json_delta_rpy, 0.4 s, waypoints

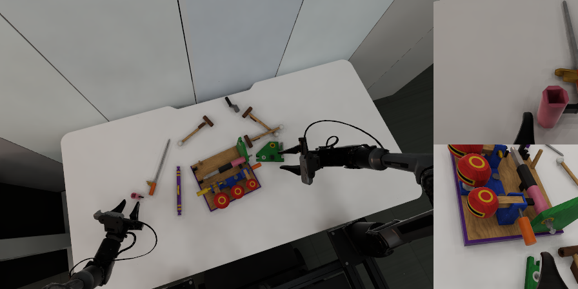R 304 -158 147, 39 72 -57, 90 -16 41, 44. L 344 390 61, 76 -41 -50, -47 -88 2, 44. Camera 197 119 916, 29 -10 -95, -33 -94 0

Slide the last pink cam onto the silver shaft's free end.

{"right": {"position": {"x": -0.1, "y": 0.3, "z": 0.0}, "rotation": {"roll": 0.1, "pitch": 0.0, "yaw": 0.0}}, "left": {"position": {"x": 19.4, "y": -11.8, "z": -11.8}, "rotation": {"roll": 0.4, "pitch": -0.4, "yaw": 0.0}}}
